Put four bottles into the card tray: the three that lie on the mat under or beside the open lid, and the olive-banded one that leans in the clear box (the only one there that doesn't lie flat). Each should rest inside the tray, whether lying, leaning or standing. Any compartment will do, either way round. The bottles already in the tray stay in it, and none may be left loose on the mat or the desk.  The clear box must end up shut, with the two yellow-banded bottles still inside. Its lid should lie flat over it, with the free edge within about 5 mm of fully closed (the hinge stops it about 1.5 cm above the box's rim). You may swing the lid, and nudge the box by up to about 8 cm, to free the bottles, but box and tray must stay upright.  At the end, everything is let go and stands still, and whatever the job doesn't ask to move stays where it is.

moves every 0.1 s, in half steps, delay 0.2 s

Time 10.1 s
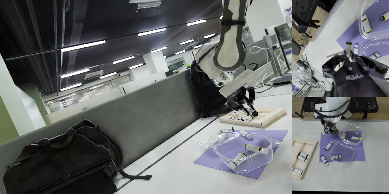C503 R598566425531595501406531515022e617420350

R523518581487486512490
R528518590487484512490
R522516575488488509490
R524520576488488509490
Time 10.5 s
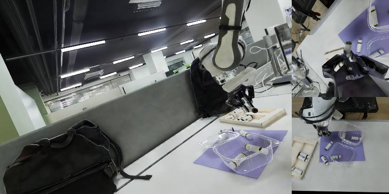C503 R604567434527596499404527507022e619423355

R523524579486486510490
R527524588486484510490
R519520572487488507490
R521524573486490510490
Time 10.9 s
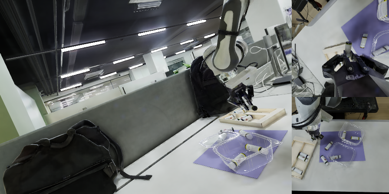C503 R610570445523597497403523499022e622428362

R520526575486488510490
R524528585485486512490
R516524570486490510490
R517526574486490510490
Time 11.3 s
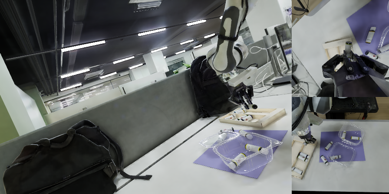C503 R615572453520598495402520493022e624433368

R516528578487488512490
R520528586485486514490
R512524571487488512490
R515528575487488512490
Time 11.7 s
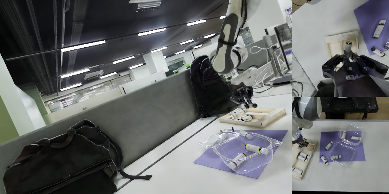C503 R621575464517598492402515485022e628440375

R516530578487488514490
R518530584487486514490
R513526573489490513490
R509526568489490513490
